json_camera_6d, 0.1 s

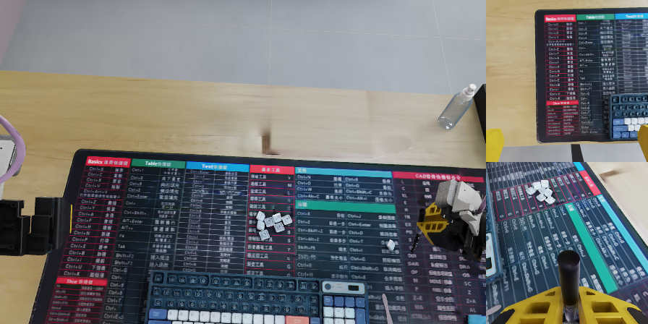R 308 102 760, -73 -2 68, 39 -83 40, 9. L -285 67 572, 4 0 100, 100 4 -4, 94. Camera 852, 1 -47 -88
{"right": {"position": [0.308, 0.102, 0.760], "rotation": [-0.556, -0.555, -0.619, 0.389, -0.831, 0.396], "gripper": 0.009}, "left": {"position": [-0.285, 0.067, 0.572], "rotation": [0.043, -0.999, 0.001, 0.998, 0.043, -0.035], "gripper": 0.094}}

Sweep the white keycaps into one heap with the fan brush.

{"right": {"position": [0.315, 0.118, 0.762], "rotation": [-0.514, -0.600, -0.613, 0.407, -0.800, 0.441], "gripper": 0.000}, "left": {"position": [-0.285, 0.067, 0.572], "rotation": [0.043, -0.999, 0.001, 0.998, 0.043, -0.035], "gripper": 0.094}}
